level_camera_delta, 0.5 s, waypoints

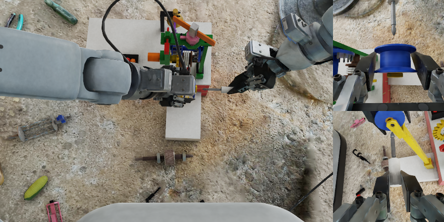R 156 866 287, -65 73 -20, 3 30 95, 15. L 63 878 291, 59 78 19, -2 25 -97, 46. Camera 1201, 0 97 26, 100 0 0

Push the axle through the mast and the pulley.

R500500501500500500485 L500508502500500500455
